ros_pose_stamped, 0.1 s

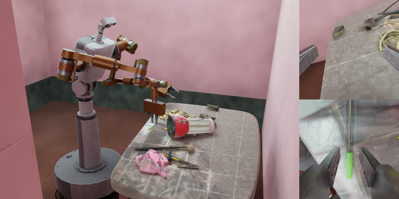R 376 44 41, 0 0 -100, 96 -26 0, 23. L 425 445 117, 93 -2 -36, -13 -95 -29, 84. Camera 958 -1684 872, -32 88 -34, 94 34 0
right_pose: {position: {x: 0.3762, y: 0.0440, z: 0.0415}, orientation: {x: 0.795, y: 0.607, z: 0.002, w: 0.001}}
right_gripper: {position: 0.0227}
left_pose: {position: {x: 0.4249, y: 0.4446, z: 0.1168}, orientation: {x: -0.812, y: 0.137, z: -0.561, w: 0.082}}
left_gripper: {position: 0.0838}

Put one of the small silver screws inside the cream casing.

right_pose: {position: {x: 0.3821, y: 0.0364, z: 0.0464}, orientation: {x: 0.806, y: 0.592, z: 0.000, w: -0.003}}
right_gripper: {position: 0.0226}
left_pose: {position: {x: 0.4263, y: 0.4450, z: 0.1188}, orientation: {x: -0.812, y: 0.137, z: -0.561, w: 0.083}}
